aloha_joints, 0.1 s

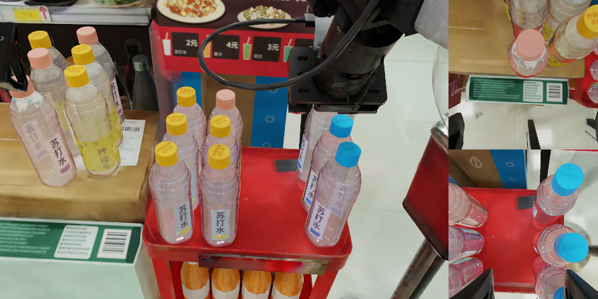R joints 25 80 84 -67 14 24, 308 -131 251, 51 -3 -86, -4 -100 1, 52. L joints 13 78 98 -83 7 12, 281 278 306, 47 -1 -88, 1 -100 1, 98. Camera -85 1 551, 72 -2 -70, -1 -100 1
[0.235, 1.357, 1.708, -1.443, 0.118, 0.203, 1.00, 0.437, 1.393, 1.474, -1.174, 0.247, 0.414, 0.53]

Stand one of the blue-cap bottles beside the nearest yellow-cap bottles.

[0.235, 1.357, 1.708, -1.443, 0.118, 0.203, 1.00, 0.353, 1.297, 1.410, -1.251, 0.157, 0.313, 0.54]
